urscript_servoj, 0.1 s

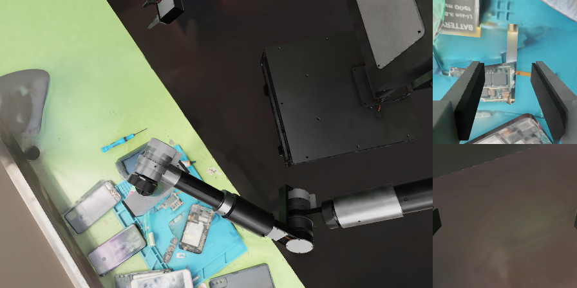R joints 109 -78 -88 -78 16 52 -6, 706 -397 -200, 73 2 -68, 2 -100 -1, 82. L joints -149 -87 131 -68 -39 113 23, 717 274 58, 0 0 -100, -89 -46 0, 28. Torso joints 345. Base. Camera 596 332 931, -4 -17 -98, -98 20 0
servoj([1.9111, -1.3683, -1.5427, -1.3656, 0.2710, 0.9003, -0.1071]) # right
rq_move(0) # right
servoj([-2.6033, -1.5178, 2.2818, -1.1802, -0.6819, 1.9694, 0.4028]) # left
rq_move(166) # left
set_torso([0.345])
set_base([0.000, 0.000, 0.0000])

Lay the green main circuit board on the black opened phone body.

rq_move(3) # right
servoj([-2.5951, -1.5178, 2.2846, -1.1801, -0.6779, 1.9614, 0.4023]) # left
rq_move(172) # left
set_base([0.000, 0.000, 0.0001])
